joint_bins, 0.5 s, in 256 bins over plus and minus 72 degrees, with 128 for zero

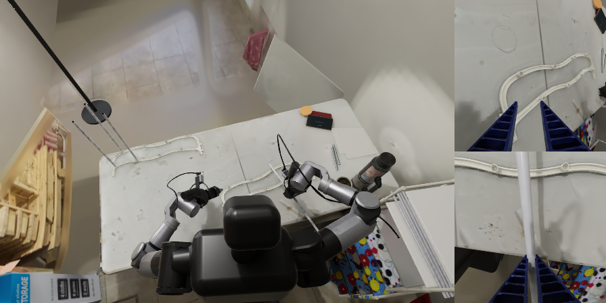R joints -52 -76 59 -110 -75 73 -66, 325 -306 145, 6 1 -100, 40 -92 1, 11. L joints -12 36 -24 -115 43 56 41, 386 78 131, 49 -51 -70, 5 -79 61, 34. Camera -90 33 1447, 47 -1 -88, -6 -100 -2

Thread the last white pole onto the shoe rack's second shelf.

149 83 131 101 148 105 130 0 126 146 137 127 116 143 138 85
